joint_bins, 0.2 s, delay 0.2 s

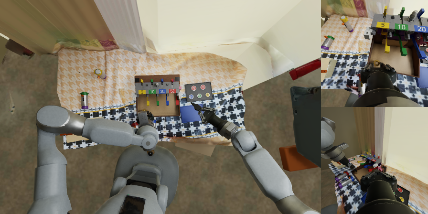R joints 19 21 -94 96 72 19 -25, 505 -177 184, 49 80 -34, 85 -53 -1, 0. L joints -6 -64 77 -107 -137 -27 -84, 426 65 54, 40 19 -89, 39 -92 -2, 30. Camera 364 -40 1082, 10 2 -99, 18 -98 0

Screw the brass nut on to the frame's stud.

128 128 128 128 128 128 128 0 110 123 122 126 110 132 124 0
